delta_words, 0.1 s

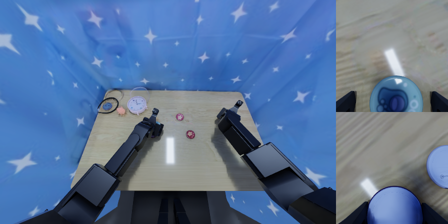R 371 597 309, 38 82 43, 75 0 -66, 48. L -70 599 257, 23 82 53, 91 0 -40, 72. Base. Camera 613, 1 87 50, 100 -1 0

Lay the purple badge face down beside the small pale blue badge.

R down 2 tipaway 0 open 15 L right 1 tipaway 0 close 42 B500500500
